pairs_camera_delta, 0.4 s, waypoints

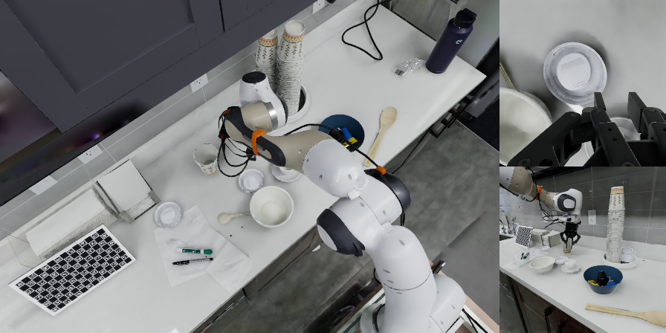R 13 -43 1283, 0 63 78, 19 -77 61, 28. Camera 1241, -5 -44 -90

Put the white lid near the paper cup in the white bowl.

position x=+3 y=+57 z=+71 rotation rx=+0.0 ry=-0.2 rz=-0.3 grip=-1
